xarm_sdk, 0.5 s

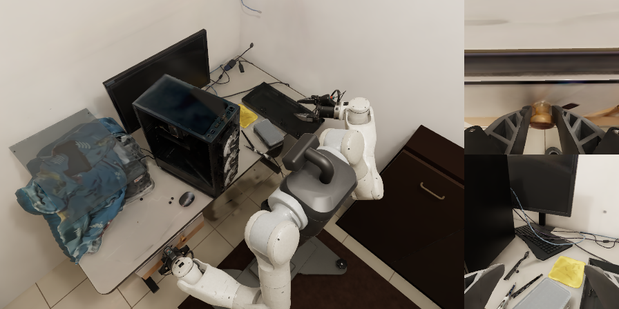R 259 -400 259, 90 37 -23, 38 -92 0, 82. L 347 394 -67, 71 -6 -71, -9 -100 0, 22. Camera -70 463 1194, 35 -43 -83, -77 -64 1
right.set_servo_cartesian([259.2, -400.4, 259.1, -179.7, -76.7, 22.4])
right.set_gripper_position(850)
left.set_servo_cartesian([346.9, 393.9, -67.1, -179.8, -45.1, -5.5])
left.set_gripper_position(225)

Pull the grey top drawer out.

left.set_servo_cartesian([318.0, 395.8, -80.6, -180.2, -42.7, -4.7])
left.set_gripper_position(111)
